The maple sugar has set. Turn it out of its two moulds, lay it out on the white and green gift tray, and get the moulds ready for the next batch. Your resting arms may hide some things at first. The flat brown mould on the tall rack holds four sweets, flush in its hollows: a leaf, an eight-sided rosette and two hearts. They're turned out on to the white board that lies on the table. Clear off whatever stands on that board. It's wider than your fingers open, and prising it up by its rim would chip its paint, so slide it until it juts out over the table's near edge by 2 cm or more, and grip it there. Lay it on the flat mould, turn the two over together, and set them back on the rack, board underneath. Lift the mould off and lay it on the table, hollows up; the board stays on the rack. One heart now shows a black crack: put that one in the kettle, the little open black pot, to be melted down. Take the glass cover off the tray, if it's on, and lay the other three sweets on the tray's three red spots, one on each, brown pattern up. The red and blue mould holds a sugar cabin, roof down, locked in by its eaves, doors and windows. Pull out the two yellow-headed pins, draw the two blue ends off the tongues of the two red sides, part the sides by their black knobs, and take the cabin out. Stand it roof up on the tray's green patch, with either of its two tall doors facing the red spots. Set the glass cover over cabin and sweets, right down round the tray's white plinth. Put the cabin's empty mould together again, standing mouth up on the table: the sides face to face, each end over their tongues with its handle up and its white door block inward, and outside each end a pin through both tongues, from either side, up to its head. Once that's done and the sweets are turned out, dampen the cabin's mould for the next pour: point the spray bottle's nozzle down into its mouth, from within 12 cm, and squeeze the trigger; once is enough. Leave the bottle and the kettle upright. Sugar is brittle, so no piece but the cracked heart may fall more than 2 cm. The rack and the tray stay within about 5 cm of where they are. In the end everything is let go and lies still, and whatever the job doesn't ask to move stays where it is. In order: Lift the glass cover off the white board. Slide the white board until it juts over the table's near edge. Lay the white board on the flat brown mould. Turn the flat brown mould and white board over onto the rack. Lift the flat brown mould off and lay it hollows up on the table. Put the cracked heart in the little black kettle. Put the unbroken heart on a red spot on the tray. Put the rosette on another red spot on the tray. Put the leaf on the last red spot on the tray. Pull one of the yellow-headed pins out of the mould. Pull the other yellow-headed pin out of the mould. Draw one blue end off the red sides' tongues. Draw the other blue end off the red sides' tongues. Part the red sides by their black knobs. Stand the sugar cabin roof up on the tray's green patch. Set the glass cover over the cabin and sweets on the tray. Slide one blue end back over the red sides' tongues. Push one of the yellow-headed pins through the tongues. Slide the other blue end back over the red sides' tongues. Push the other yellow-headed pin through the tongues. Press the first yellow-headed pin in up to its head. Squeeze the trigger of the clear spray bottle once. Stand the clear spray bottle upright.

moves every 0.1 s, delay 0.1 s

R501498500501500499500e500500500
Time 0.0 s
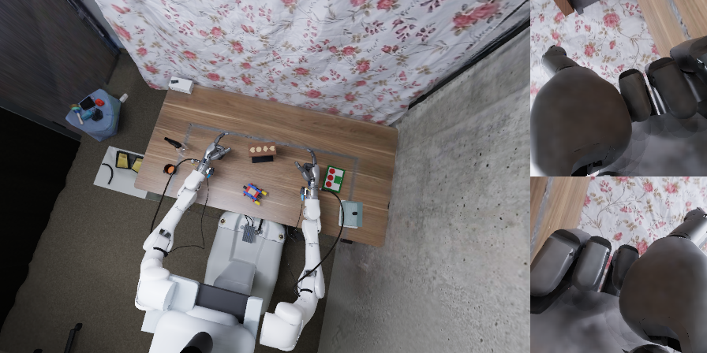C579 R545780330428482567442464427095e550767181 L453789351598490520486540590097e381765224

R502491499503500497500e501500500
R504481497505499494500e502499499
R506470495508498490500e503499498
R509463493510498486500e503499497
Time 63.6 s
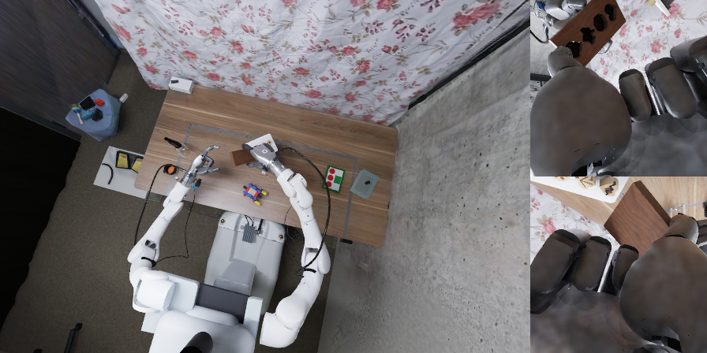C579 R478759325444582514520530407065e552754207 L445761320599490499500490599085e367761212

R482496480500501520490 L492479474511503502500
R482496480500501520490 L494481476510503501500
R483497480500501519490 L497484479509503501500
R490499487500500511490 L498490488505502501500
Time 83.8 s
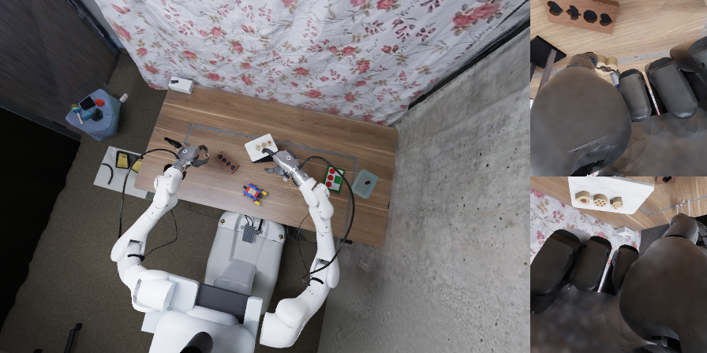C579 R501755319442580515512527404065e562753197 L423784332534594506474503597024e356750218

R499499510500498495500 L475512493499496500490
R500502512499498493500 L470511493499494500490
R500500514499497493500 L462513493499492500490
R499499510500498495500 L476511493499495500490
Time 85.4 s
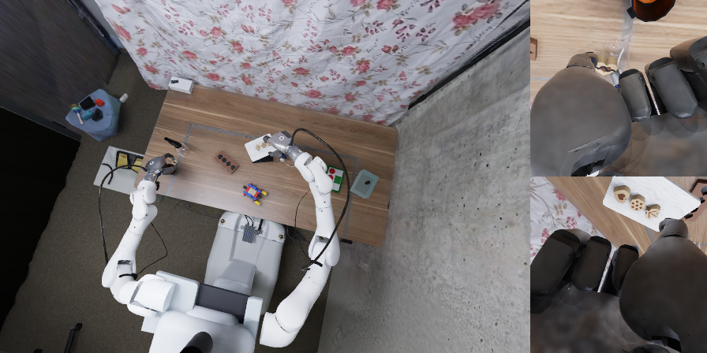C579 R504756336471595509529518406041e558736221 L378795326530594516445503584024e350750195

R500500510499498494500 L476513494499495500490
R501501514499498492500 L471515494500494500490
R500500514500497492500 L470517493499493499490
R500501517500497491500 L479526494499495499490
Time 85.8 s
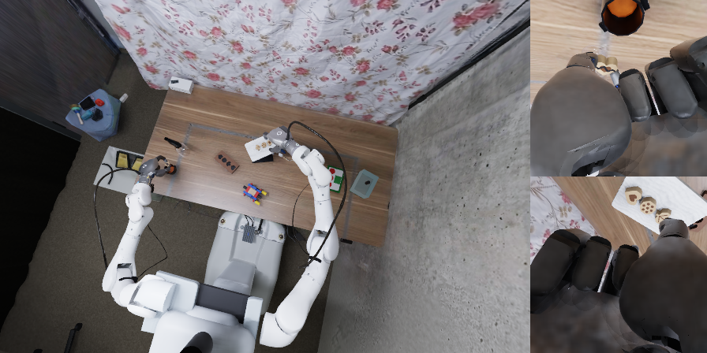C579 R504757341480598507533514407041e555729227 L367799324528594519439503579024e351750191

R502504520499497489500 L487533496
R501507519499497490500 L495540495e505505497
R501511516499497491500 L499539496
R501517510499498494500 L501525497499500500519
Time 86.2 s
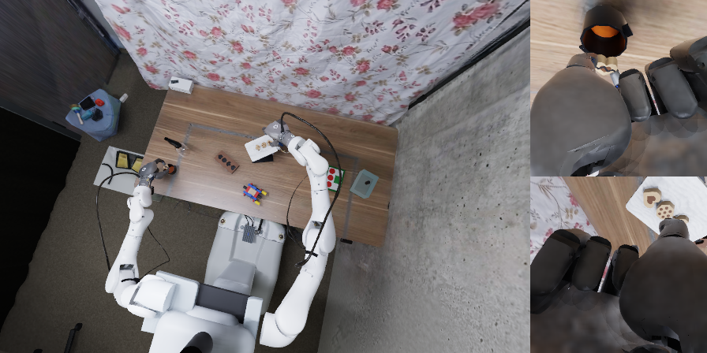C579 R505759348493600506538508408041e550720234 L362810324528594520436503577024e353752189

R500520505500499496500 L501510498499500500519
R501514502 L501489500500500500515
R499506500 L501479500
L500478501
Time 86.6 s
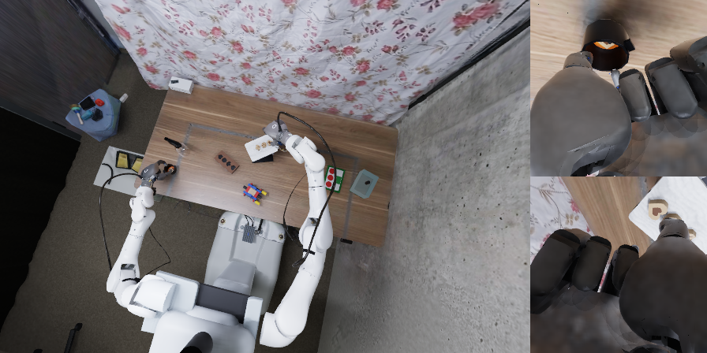C579 R506765350498600506540506408041e546718237 L363812323529594519436504577036e353753190

L499484499
L499487498
L499488499
L500491499
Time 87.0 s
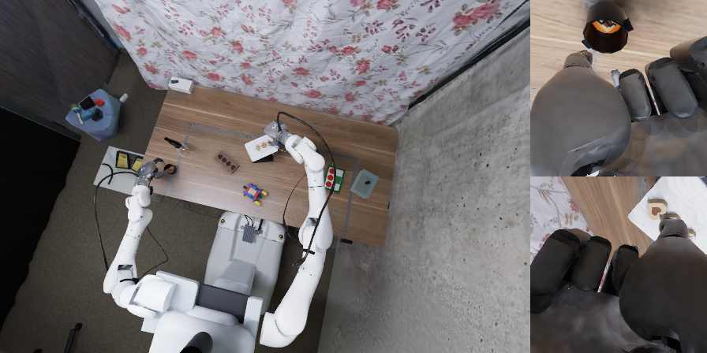C579 R506765350498600506540506408041e546718237 L362805323528594519436504577036e351751190

L500493499
L500494498
L499494498
L500494498
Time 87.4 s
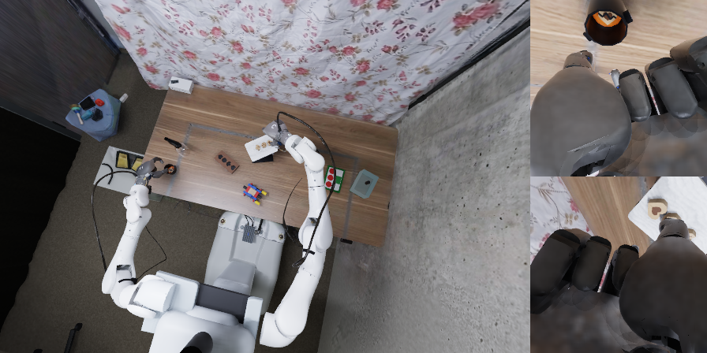C579 R505765350498600506540506409041e546718237 L363801324528594519436503577036e350750190

L500496499
hold
hold
hold
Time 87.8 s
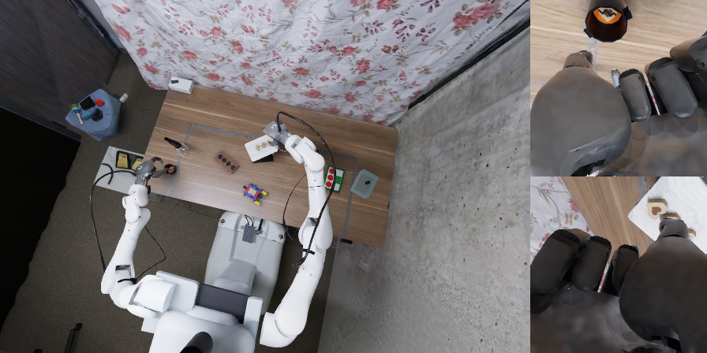C579 R505765350498600506540506409041e546718237 L363800323528594519436504577036e350749190

hold
R500511500
R500521500
R501531498
R501533498
R500529498499500500492
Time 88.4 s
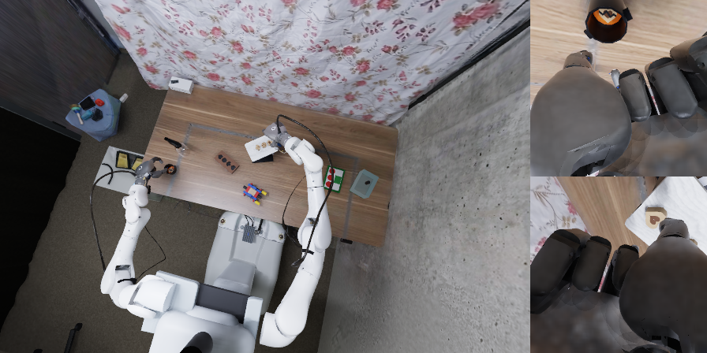C579 R506772351498600507540507409041e545720237 L363800323528594519436504577036e350749190

R500525498499500500492
R500516499
R501509499
R500504499499500500468
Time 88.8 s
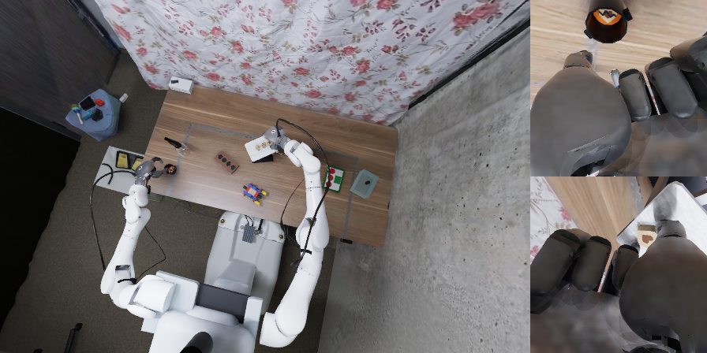C579 R506780350498600506540506409033e544721237 L363800323528594519436504577036e350749190

R500502499499500500468
R500501499500500500479
R500501499500500500479
R501501499500500500479
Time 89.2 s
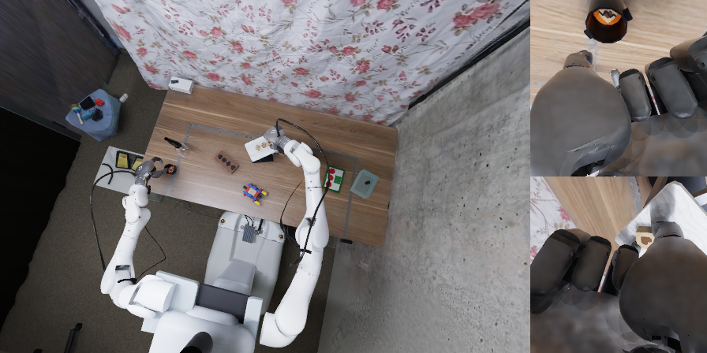C579 R505780350498600506540506409025e544721237 L363800323528594519436504577036e350749190

R502492500
R501483500
R500473502
R499468503
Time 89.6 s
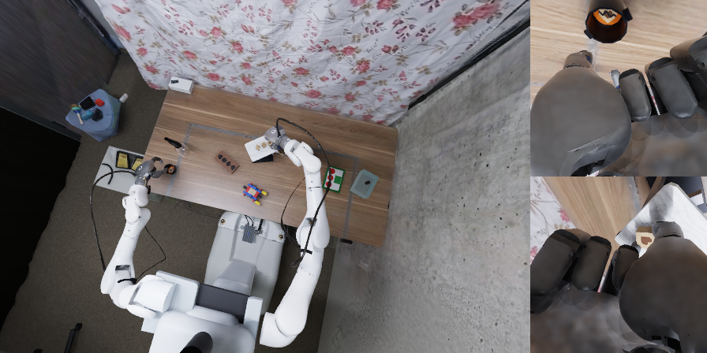C579 R506778349498600504540505409025e544721237 L363800323528594519436504577036e350749190

R500478502
R500490502
R500498501
hold
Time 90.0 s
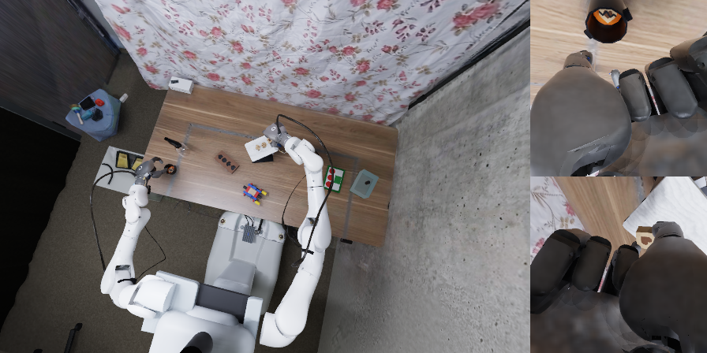C579 R505771350498600505540506409025e546720236 L363800323528594519436504577036e350749190

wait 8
R513505493500503500490
R525510486500506500490
R523513486499505500490
R521513486499505501490
R523512484500506501490
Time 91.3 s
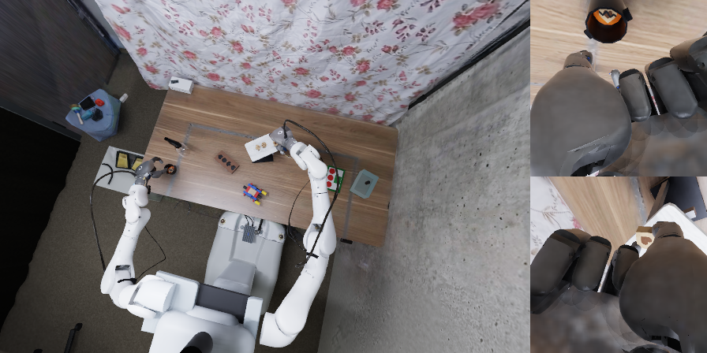C579 R513774346498600506534506406025e552726230 L363800323528594519436504577036e350749190

R532516481500507500490
R519512486500504500490
R518510487500504500490
R523511485500506500490
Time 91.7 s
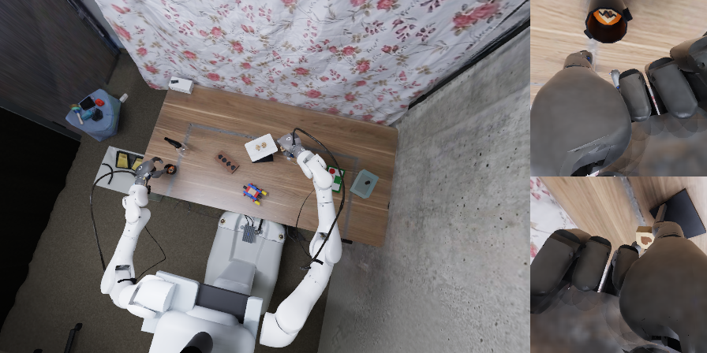C579 R523778341498600506527507404025e559732222 L363800323528594519436504577036e350749190

R532516481499508500490
R521512486499505500490
R519511487499504500490e505513484
R524512485500506500490e506514480
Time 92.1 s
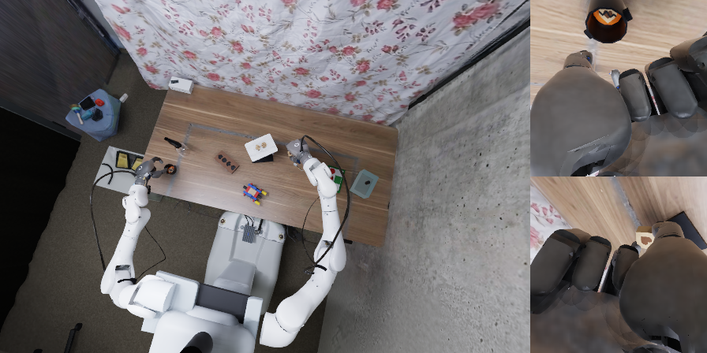C579 R533782336499600506519506402025e564737214 L363800323528594519436504577036e350749190

R531516481500508501490
R521511486499505500490
R520511487499504500490
R523511485500505500490
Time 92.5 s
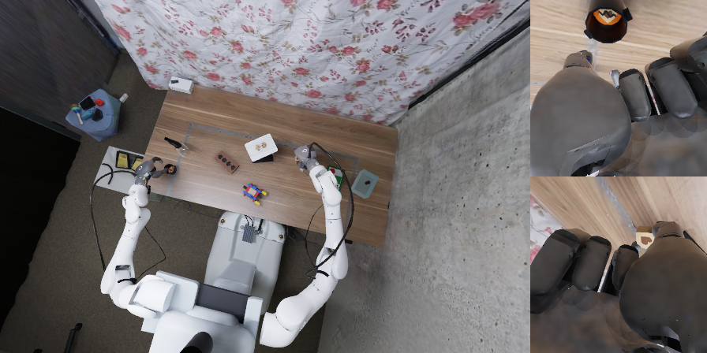C579 R542786330499600506511506401025e567741206 L363800323528594519436504577036e350749190

R532516481499508500490
R520511487500505500490
R519511487500505500490
R525512484500506500490
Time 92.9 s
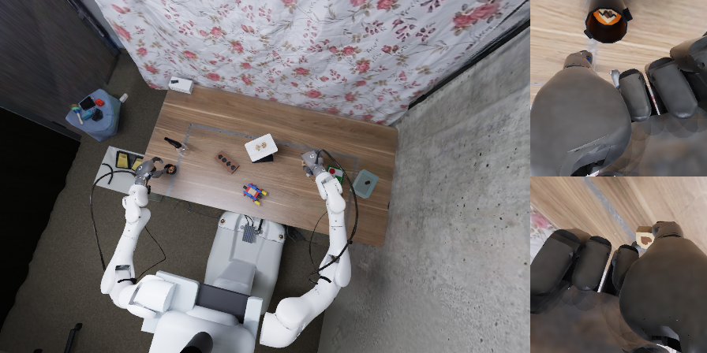C579 R552790325500600506503506400025e570743199 L363800323528594519436504577036e350749190

R532516481499507500490
R521511487499505501490e501507486
R520511487500505501490e500507486
R524512484500506501490
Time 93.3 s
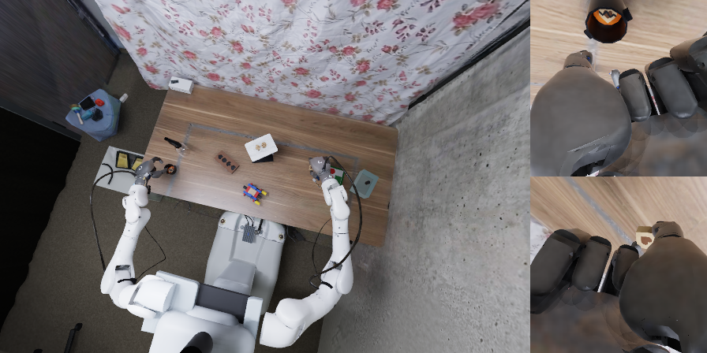C579 R561794320500600506494506400025e572744192 L363800323528594519436504577036e350749190

R531516480499507500490
R521511487499505500490
R520511487499505500490
R525512485500506500490
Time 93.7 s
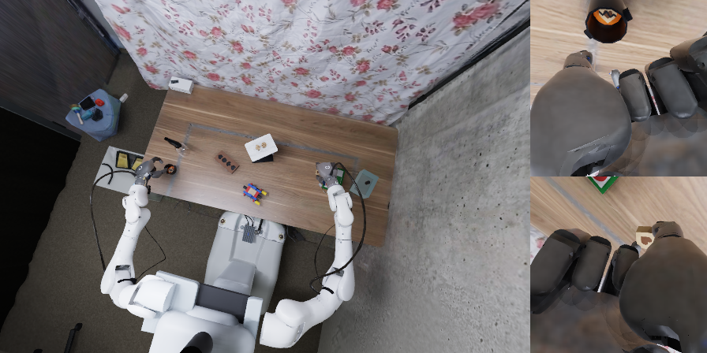C579 R571799314500600506486506401025e573745186 L363800323528594519436504577036e350749190

R532515481500507500490
R521511486499505500490
R520513486499505500490
R524516485500506500490
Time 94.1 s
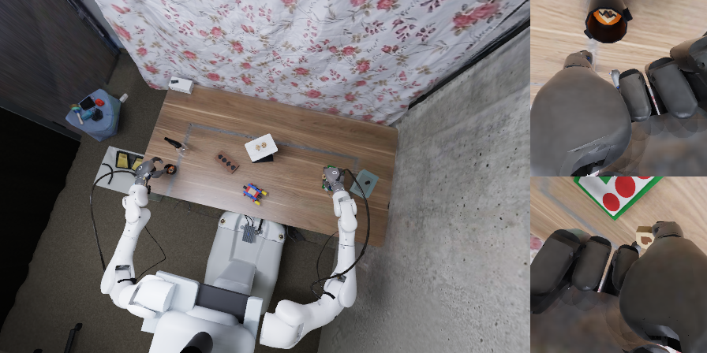C579 R580803309501600507479507403025e574746181 L363800323528594519436504577036e350749190

R530520481499507500490e497506486
R523528485499506500490e494509492
R514534490499504501490
R504526493
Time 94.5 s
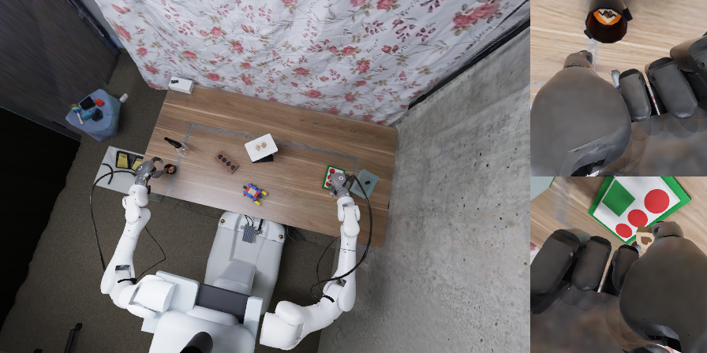C579 R590810304502600507471507405025e573748177 L363800323528594519436504577036e350749190

R500527495
R498532499
R497526497499499500519
R496512497499499500519
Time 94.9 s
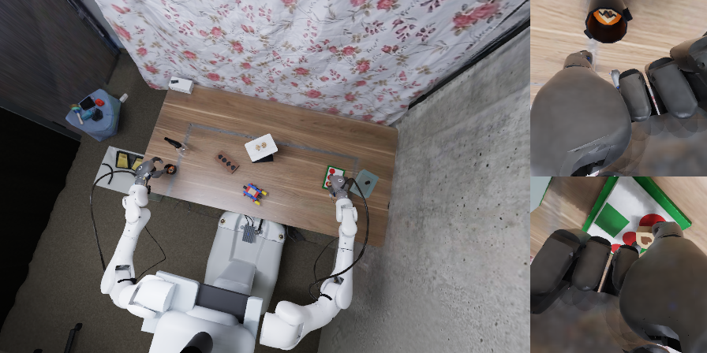C579 R591821303502600506470506405025e571750178 L363800323528594519436504577036e350749190

R499502500500500500516
R499502499
R499502499
R498502499
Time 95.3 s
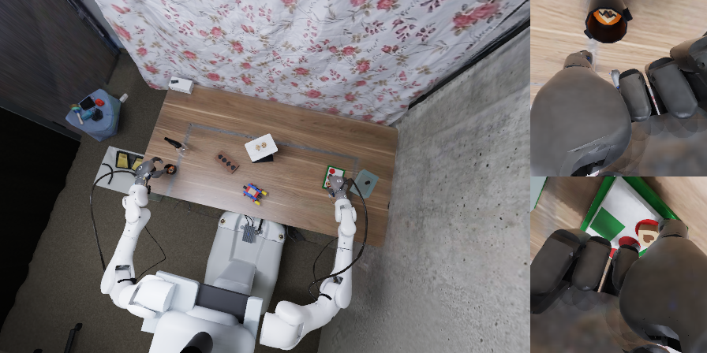C579 R591822303502600506470506405038e571750178 L363800323528594519436504577036e350749190

R499502499
R499488499
R499475499
R502461502
R503457502
R502472502
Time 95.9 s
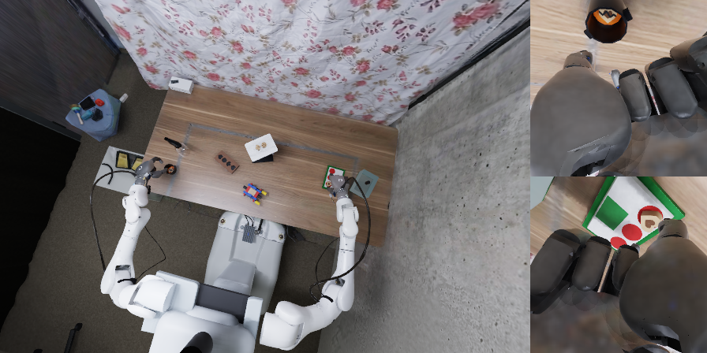C579 R590813302501600505470505405038e572748177 L363800323528594519436504577036e350749190

R502489501e499501500
Re497504500
hold
hold
